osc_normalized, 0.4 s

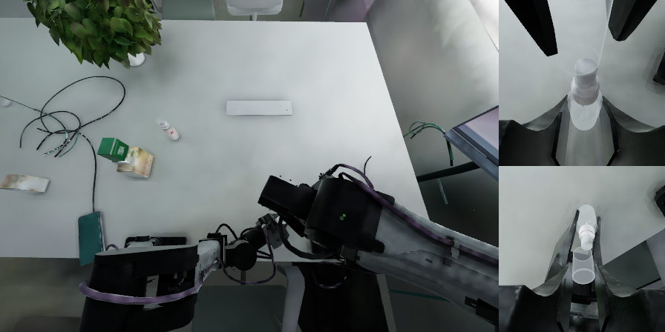R 95 -113 148, 13 -12 -98, -71 -71 0, 24. L 91 -116 47, 50 -86 -15, -86 -50 1, 31. Camera 90 -1 611, 31 0 -95, -1 -100 0

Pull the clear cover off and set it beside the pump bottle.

[-0.002, 0.000, 0.001, 0.000, 0.000, 0.000, 0.64, 0.000, 0.000, -0.005, 0.000, 0.000, 0.000, 1.00]
